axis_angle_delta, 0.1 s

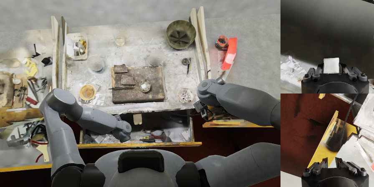R 319 -418 190, 7 -52 -85, 91 39 -16, 20. L 290 95 -206, 19 2 -98, 39 -92 6, 39. Camera 44 2 1150, 34 -1 -94, -3 -100 0

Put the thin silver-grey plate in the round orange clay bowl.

right position: 0.0 0.0 0.0; rotation: 0.29 -0.25 0.92 0.1
left position: -0.2 0.1 1.2; rotation: 0.06 1.00 0.03 0.5; gripper: 0.0
